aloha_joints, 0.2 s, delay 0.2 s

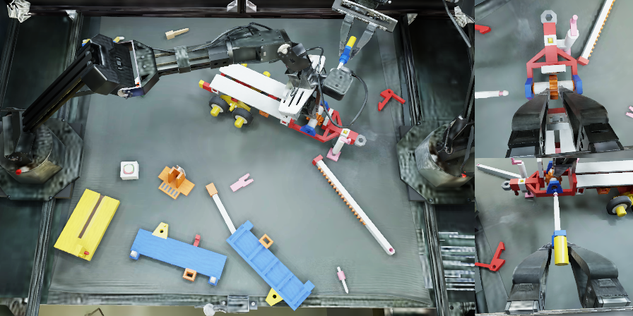R joints -73 29 8 38 101 -144, 251 -252 90, -77 38 -52, 45 89 -2, 17. L joints 15 47 -45 -21 65 46, 92 -165 93, -23 -44 -87, -89 46 0, 11. Camera -362 5 993, 35 0 -93, 1 -100 0
[0.255, 0.822, -0.783, -0.367, 1.128, 0.797, 0.19, -1.268, 0.508, 0.131, 0.657, 1.757, -2.513, 0.29]

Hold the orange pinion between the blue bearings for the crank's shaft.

[0.256, 0.800, -0.775, -0.370, 1.126, 0.803, 0.00, -1.268, 0.508, 0.131, 0.657, 1.757, -2.513, 0.00]
